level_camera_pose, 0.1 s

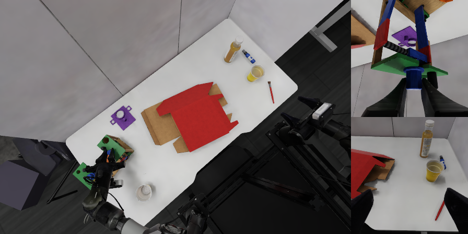R 496 711 185, -58 47 67, 75 -1 66, 100. L -268 738 -2, -10 65 76, -99 1 -13, 20. Camera 948, 1 98 20, 100 -1 0
R624678296442547567575499566100 L433685249490565576401501487020

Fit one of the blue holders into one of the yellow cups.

R617674297433543560566498575100 L431684247490565576401501486000
